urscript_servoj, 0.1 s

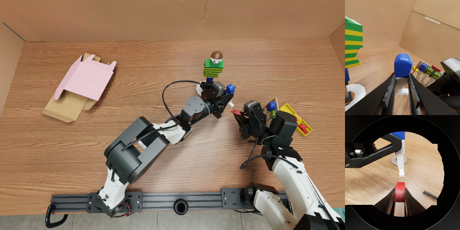R joints -13 65 21 3 -32 -25, 302 -231 96, 75 37 -55, 45 -90 1, 18. L joints -45 123 61 60 14 -20, 366 -186 150, 50 -86 -4, -80 -48 35, 25. Camera 55 32 784, 35 -1 -94, -3 -100 0
servoj([-0.2303, 1.1375, 0.3682, 0.0467, -0.5650, -0.4439]) # right
rq_move(205) # right
servoj([-0.7851, 2.1507, 1.0618, 1.0387, 0.2430, -0.3504]) # left
rq_move(188) # left

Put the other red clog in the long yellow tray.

servoj([-0.2418, 1.1246, 0.3661, 0.0447, -0.5873, -0.4526]) # right
rq_move(225) # right
servoj([-0.7703, 2.1633, 1.0567, 1.0304, 0.2401, -0.3375]) # left
rq_move(215) # left
